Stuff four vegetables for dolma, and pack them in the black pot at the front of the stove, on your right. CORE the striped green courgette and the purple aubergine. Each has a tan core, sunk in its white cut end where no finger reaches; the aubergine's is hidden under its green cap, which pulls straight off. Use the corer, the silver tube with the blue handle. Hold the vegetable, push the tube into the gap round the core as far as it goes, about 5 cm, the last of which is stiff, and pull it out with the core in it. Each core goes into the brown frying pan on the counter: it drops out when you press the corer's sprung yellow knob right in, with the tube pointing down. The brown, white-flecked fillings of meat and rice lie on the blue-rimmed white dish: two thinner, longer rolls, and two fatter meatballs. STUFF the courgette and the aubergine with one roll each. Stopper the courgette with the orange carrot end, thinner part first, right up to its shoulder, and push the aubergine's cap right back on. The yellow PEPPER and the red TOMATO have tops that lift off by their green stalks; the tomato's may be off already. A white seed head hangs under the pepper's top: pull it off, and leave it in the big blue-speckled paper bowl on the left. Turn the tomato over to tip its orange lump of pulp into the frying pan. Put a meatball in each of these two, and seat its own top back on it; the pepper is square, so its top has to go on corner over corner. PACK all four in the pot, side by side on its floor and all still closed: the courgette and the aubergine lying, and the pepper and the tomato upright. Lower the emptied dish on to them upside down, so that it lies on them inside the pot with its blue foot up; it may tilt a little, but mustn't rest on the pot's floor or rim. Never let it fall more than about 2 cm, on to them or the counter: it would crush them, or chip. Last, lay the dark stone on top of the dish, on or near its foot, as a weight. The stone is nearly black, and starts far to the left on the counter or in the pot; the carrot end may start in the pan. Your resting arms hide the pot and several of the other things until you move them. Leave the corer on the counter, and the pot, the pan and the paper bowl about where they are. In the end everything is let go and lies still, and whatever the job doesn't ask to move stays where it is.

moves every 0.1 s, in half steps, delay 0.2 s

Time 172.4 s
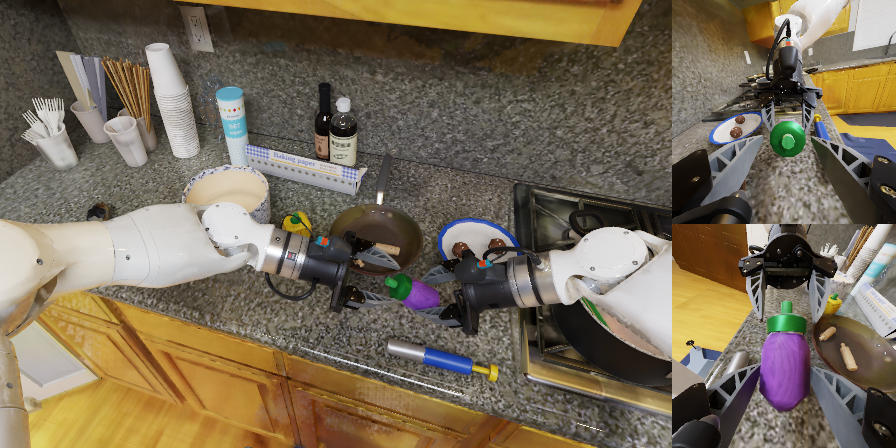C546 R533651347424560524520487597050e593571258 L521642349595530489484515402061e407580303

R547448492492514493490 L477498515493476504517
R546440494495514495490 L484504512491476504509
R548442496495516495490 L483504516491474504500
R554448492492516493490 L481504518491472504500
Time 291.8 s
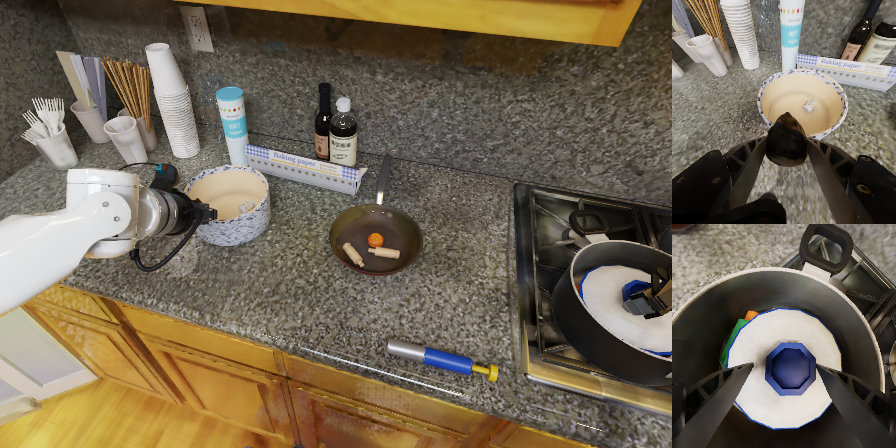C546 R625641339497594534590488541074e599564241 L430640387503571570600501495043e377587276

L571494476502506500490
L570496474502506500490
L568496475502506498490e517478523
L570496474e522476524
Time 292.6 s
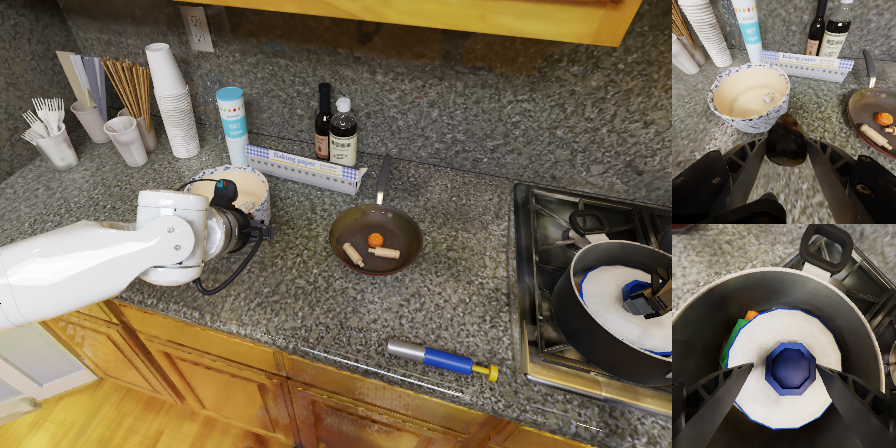C546 R625641339497594534590488541074e599564241 L455640377507572569599501489043e384582285

L568496475502504500490
L568498475502506500490
L568502473
L568504475500506500490
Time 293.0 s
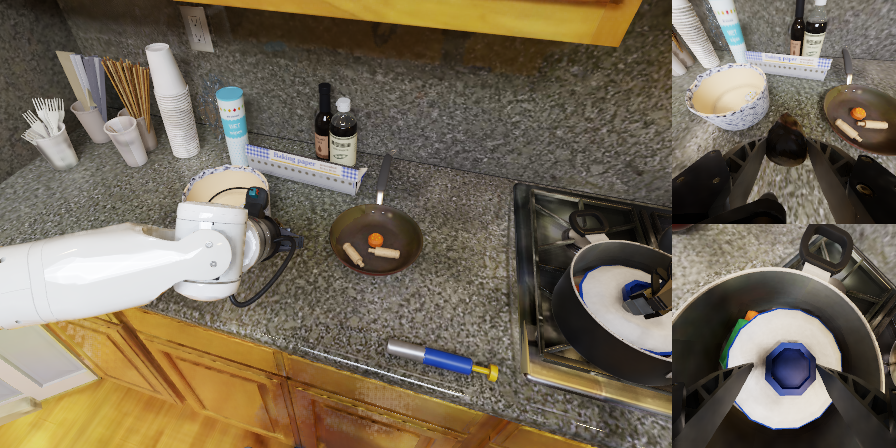C546 R625641339497594534590488541074e599564241 L470640372509571570599501486043e392578292

L568506475500506500490
L566510475
L564510476502504498490
L563514478502506498490e550482524
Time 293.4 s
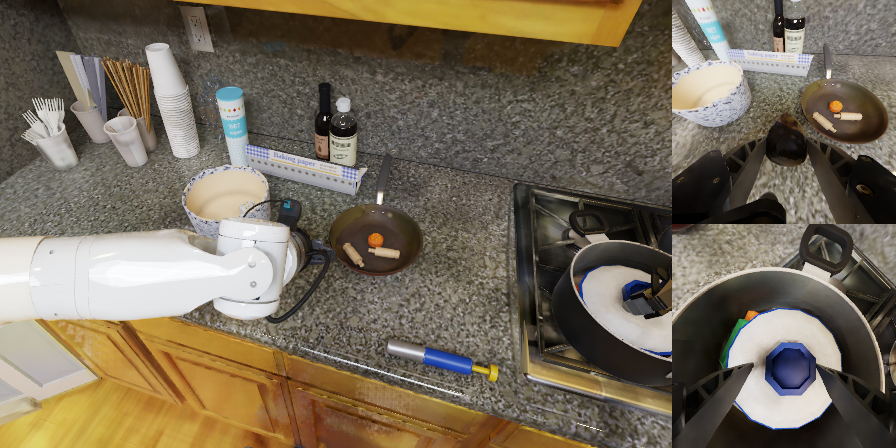C546 R625641339497594534590488541074e599564241 L482642367511571569599501483043e400576298

L565518478e557480525
L561518479500504502490
L557522479
L559526479500502500490
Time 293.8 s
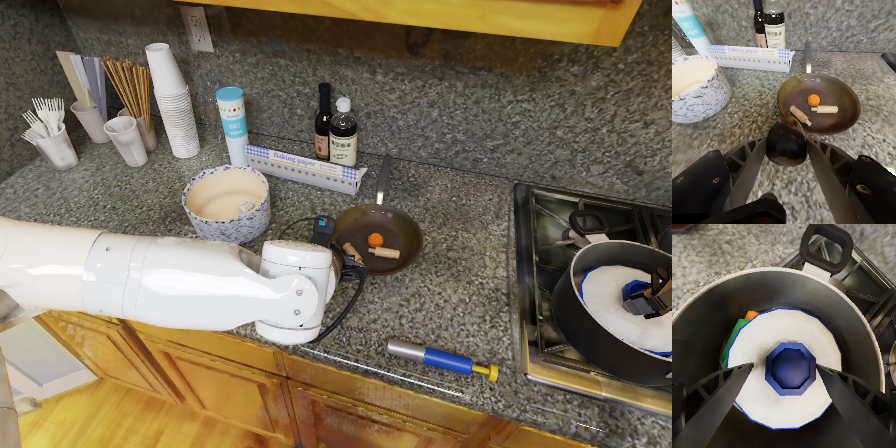C546 R625641339497594534590488541074e599564241 L496646362514571569598501480043e411574303

L561524479500504498490
L559524479e560490513
L561524479500504498490e566488510
L557524481
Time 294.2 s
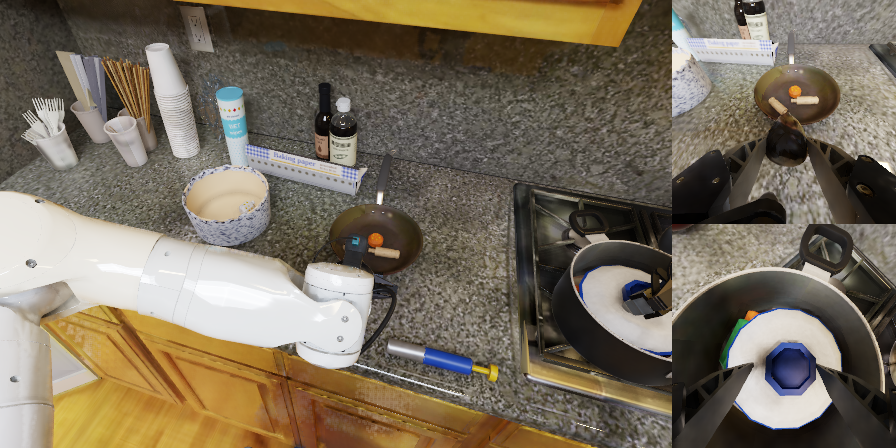C546 R625641339497594534590488541074e599564241 L508652357515571568597501478043e423575308

R500482500 L546534488502502500490
R500466500 L542546485
R495440503 L521550491
R489426505 L506546499e523508503
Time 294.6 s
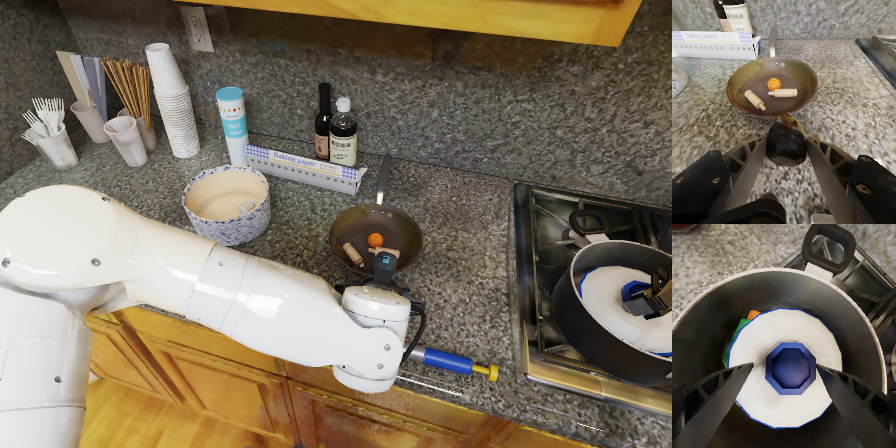C546 R624639339496594533590489542075e598562241 L520659353517571568597501475043e435575310

R489438506504502499500 L498534502e514498499
R479460505504504499500e501492485 L498520500
R464478502502506502500 L501510504
R459480507 L502510502
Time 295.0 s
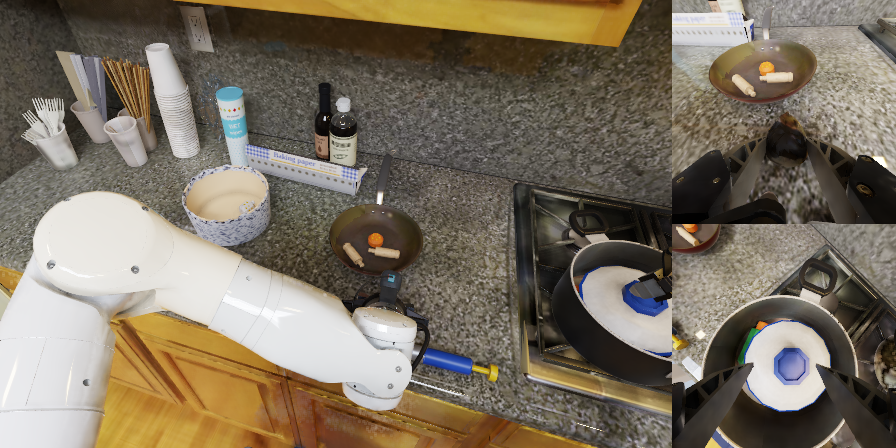C546 R621629339497594534591489540075e596559240 L521667352517571568597501475043e440578311

R477484505 L502506502
R482488504504502501500 L500506500500500500523
R480494502 L500506498498500500523
R478494503 L500504498498500500519
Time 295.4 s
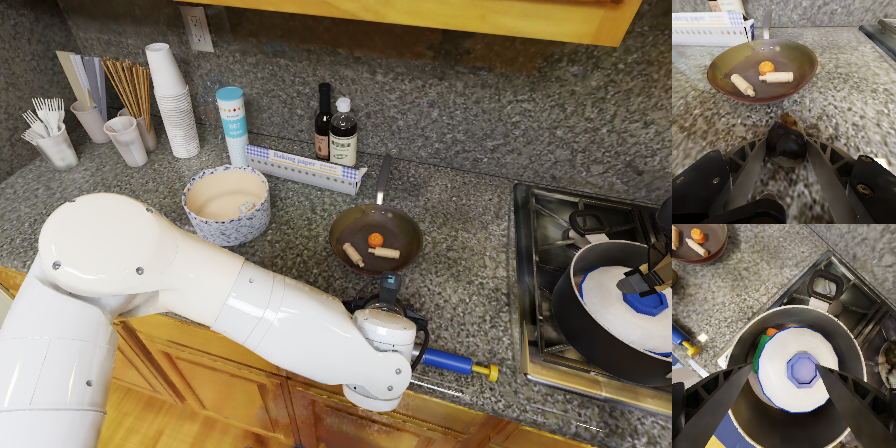C546 R615627339497594534592489538075e597559238 L521667353517571569597501475044e440578311

R482492504e493484495
R484492503502502502500e491482496
R488494501 Le503488497
R488496501 Le505486497
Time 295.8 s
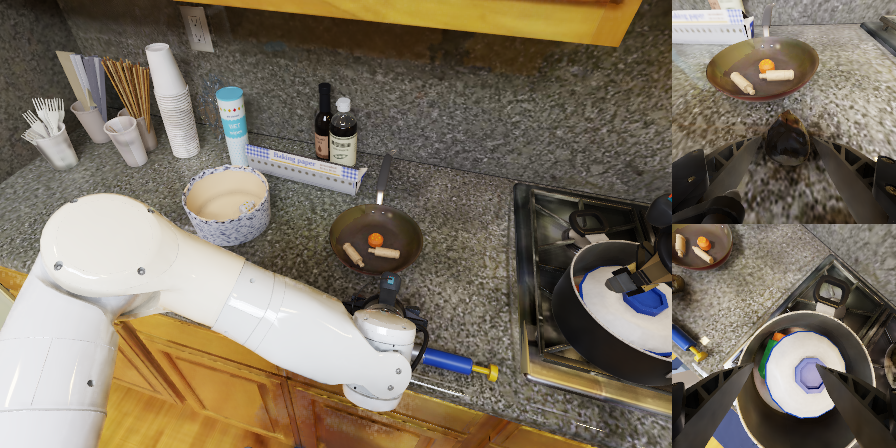C546 R611627339496593536592490537075e597558236 L521668353517571568597501475065e441578311

R488496503 L498498502
R493494504
R498494502e495488495
R500494502e495490497
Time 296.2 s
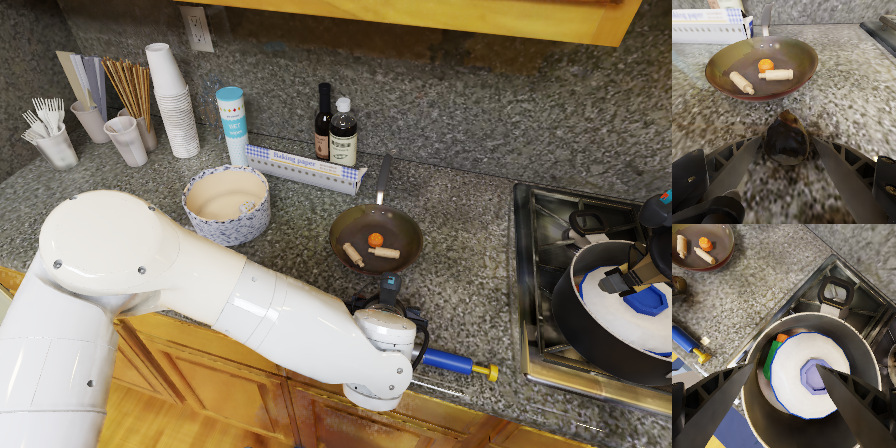C546 R608627339496594535592490537075e596557236 L521668352517571568597501475065e441577311

R504494501
R502496502
R502496502
R502496502
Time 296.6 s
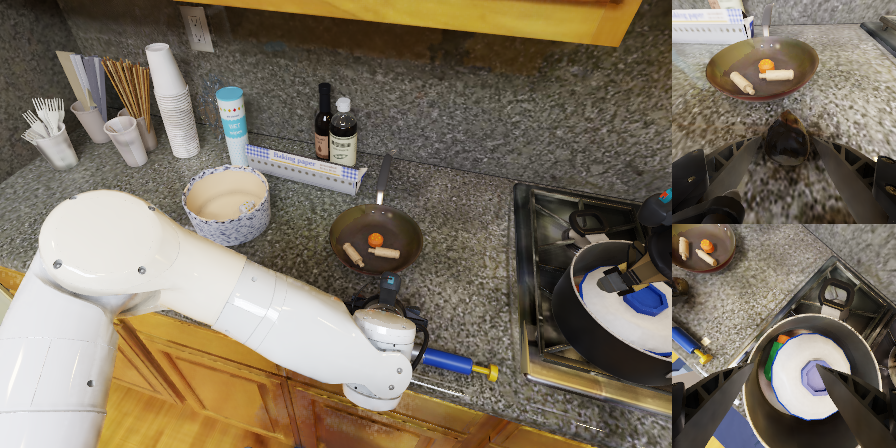C546 R608627339496593536592490537075e596556235 L521668353517571568597501475065e441577311

R502496502
R502496502
R502496502
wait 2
R472498502502504502500
R443498502505508503500
R421498503505504505500 L499484494
R425498502505504503500e497492488 L497468488
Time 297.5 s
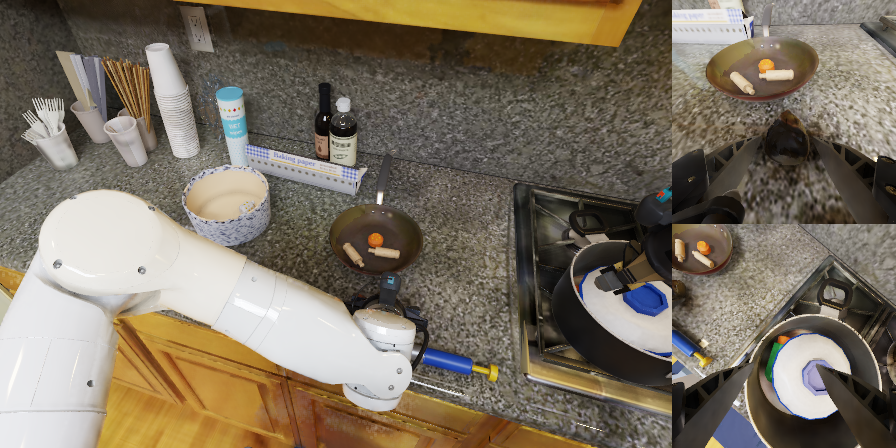C546 R605627340497593537594489533075e596556235 L521668353517571568597501475065e441576310

R433498502503502503500e490484492 L491446486
R442498498500502502500 L484434483
R455498500502504502500 L486438485
R445498502503504503500 L473450498500496498500e468460484
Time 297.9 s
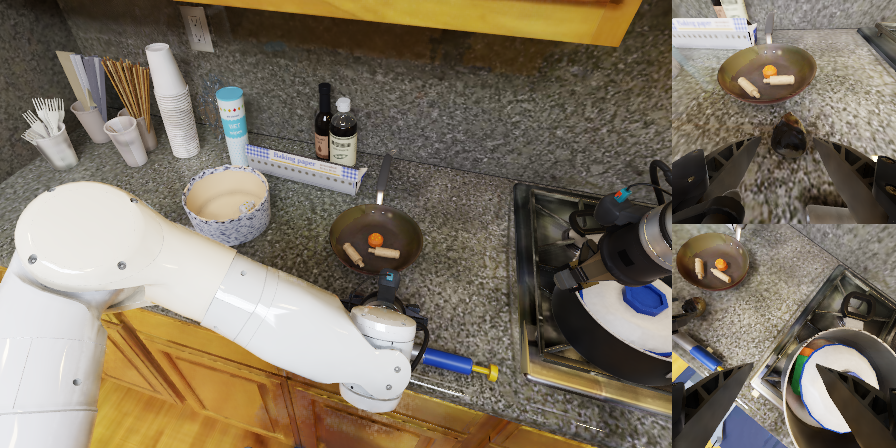C546 R590626340496592539595491529075e596554232 L519660349517571568597501475065e438571309

R435498502503504503500e482474500 L453460508496494501500e455462481
R428502499502504502500 L439464521496494501500
R430500499502506502500 L438472524496494501500
R430498499502506502500 L440476523496492501500
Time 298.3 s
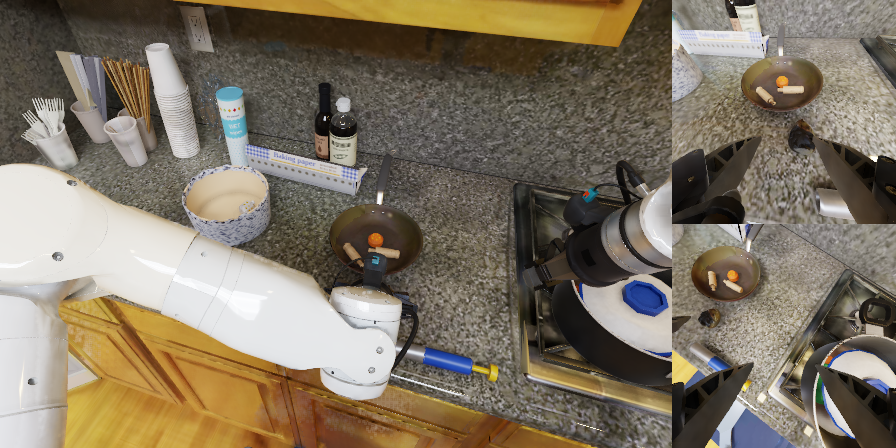C546 R579626341495591541596493526075e593551232 L512652350515573567598500478065e431566306

R428498499502504502500e450446505 L441476521496492501500
R426500500502504502500e440442507 L438476524496492501500
R438500497502506500500 L440476523496494501500
R436506500502506502500 L440476523496494501500
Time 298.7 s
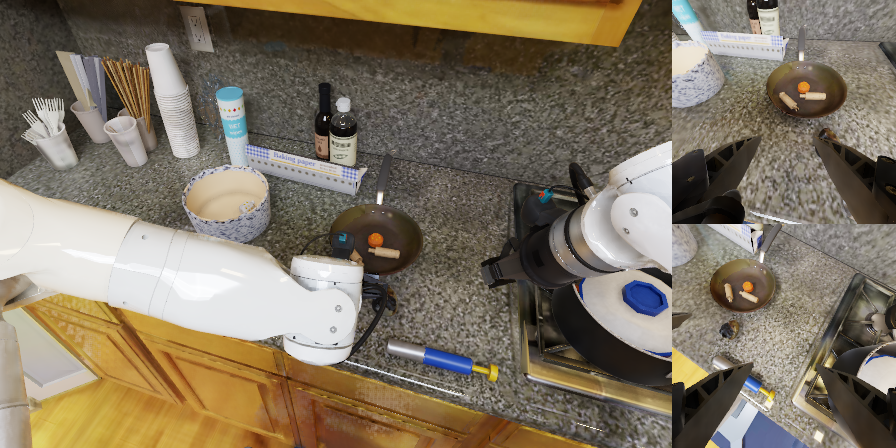C546 R564626341495590544598495521075e587544233 L499647354511575565599500483065e419564303

R432512498502506502500 L437476522496492501500
R432514498502504502500e452470515 L439476521496492499500
R434522498502502502500 L440476523496492501500
R440530499502504500500 L436476526496492501500
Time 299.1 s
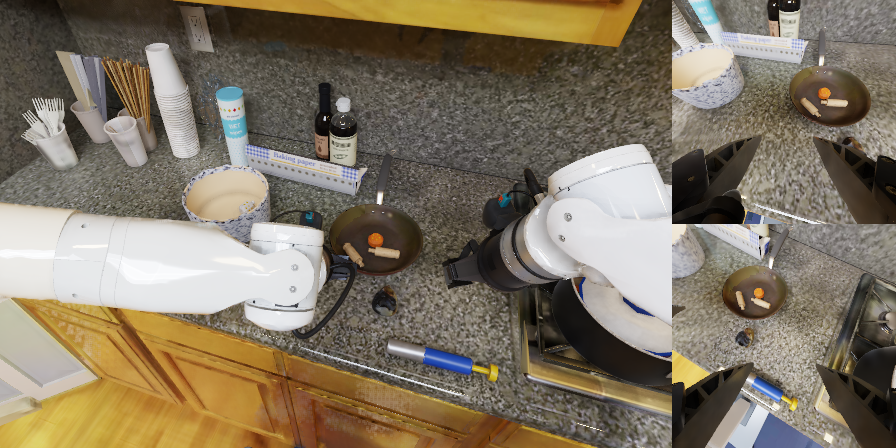C546 R550627342495589546599497516075e578537236 L487642359508577563599500488065e408564298

R438534497500504500500 L436474526496492501500
R439542495500504502500 L440476523496492501500
R446548495 L445478522498492500500
R451552492498502500500e490512541 L447480522498492500500
